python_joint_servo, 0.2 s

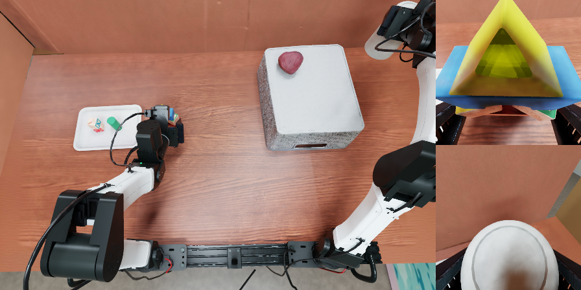R joints -17 123 126 -34 0 0, 580 -446 309, 82 -28 -50, -32 -95 0, 76. L joints -5 94 32 30 -3 2, 413 218 86, 85 -3 -52, -6 -100 -4, 85. Camera 68 37 784, 35 2 -94, -2 -100 -3
right.servo_j([-0.304, 2.146, 2.202, -0.586, -0.003, -0.002])
right.gripper.move(0.076)
left.servo_j([-0.093, 1.633, 0.559, 0.532, -0.051, 0.029])
left.gripper.move(0.085)

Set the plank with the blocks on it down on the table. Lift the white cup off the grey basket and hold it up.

right.servo_j([-0.308, 2.169, 2.199, -0.587, 0.000, 0.000])
right.gripper.move(0.072)
left.servo_j([-0.237, 1.657, 0.556, 0.547, -0.231, -0.090])
left.gripper.move(0.081)
